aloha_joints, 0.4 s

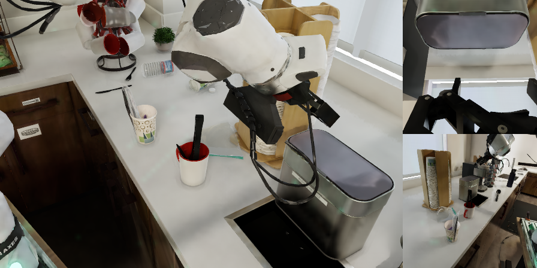R joints -63 -1 29 -125 52 165 -61, 556 -392 367, 69 -23 -69, 33 95 1, 84. Camera -33 -613 749, 59 53 -61, 68 -73 1
[-1.104, -0.015, 0.504, -2.175, 0.913, 2.873, -1.069, 1.00]

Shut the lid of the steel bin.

[-1.106, -0.098, 0.496, -2.254, 0.977, 2.858, -1.134, 1.00]
